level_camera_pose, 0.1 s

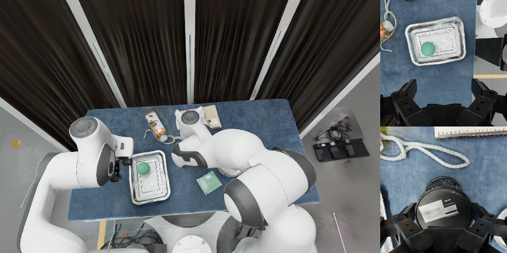R -8 1087 426, 0 100 1, 99 0 14, 85. L -273 851 270, 0 100 1, 5 1 -100, 85. Camera 1171, -1 89 45, 100 1 0
R498772357500600501599500514085 L432713318500600501505501400085

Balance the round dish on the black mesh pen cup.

R502761355500600500599500514085
